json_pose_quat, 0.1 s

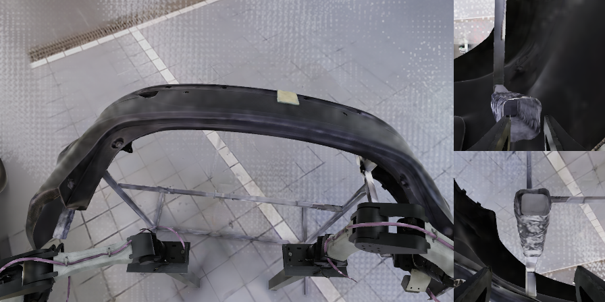R 4 -518 1222, 45 -2 -89, 8 100 1, 62. L 22 674 1068, 94 16 -29, -19 98 -7, 25. Camera -168 11 2097, 52 3 -85, 2 -100 -2
{"right": {"position": [0.004, -0.518, 1.222], "rotation": [0.231, 0.040, 0.972, -0.003], "gripper": 0.062}, "left": {"position": [0.022, 0.674, 1.068], "rotation": [0.597, -0.096, 0.796, 0.028], "gripper": 0.025}}

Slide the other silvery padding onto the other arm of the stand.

{"right": {"position": [0.004, -0.517, 1.222], "rotation": [0.231, 0.040, 0.972, -0.002]}, "left": {"position": [0.034, 0.674, 1.072], "rotation": [0.594, -0.081, 0.800, 0.021]}}
